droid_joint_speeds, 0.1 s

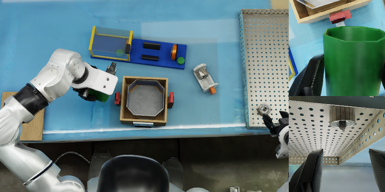R joints -72 -98 116 22 -83 4 -35, 277 -379 78, 65 16 -74, -24 97 -1, 47. L joints -104 73 -91 -3 -36 21 -76, 276 130 162, -6 -26 -96, -97 24 0, 52. Camera 81 -17 955, 24 2 -97, 10 -99 0

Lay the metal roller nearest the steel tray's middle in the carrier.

[0.37, 0.53, 0.04, 0.42, 0.30, 0.29, 0.03, 0.45, 0.00, 0.00, 0.00, 0.00, 0.00, 0.00, 0.00, 0.52]
